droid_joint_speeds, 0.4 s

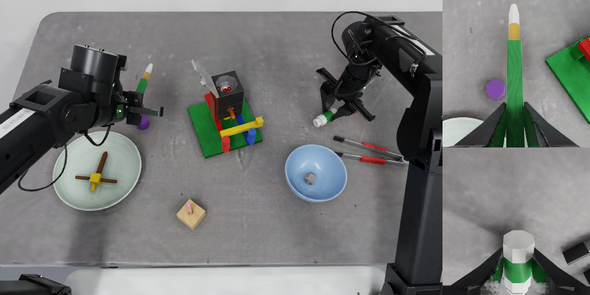R joints 0 134 114 -72 -12 60, 437 -264 31, -10 15 -98, -85 -52 0, 24. L joints -19 82 63 -31 -2 -7, 374 187 166, 60 -15 -78, -21 -98 3, 14. Camera -9 14 713, 46 -1 -89, -1 -100 0

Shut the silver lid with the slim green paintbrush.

[0.00, 0.02, -0.08, 0.10, 0.00, 0.00, 1.00, -0.40, -0.13, 0.08, -0.29, -0.31, -0.38, 1.00]
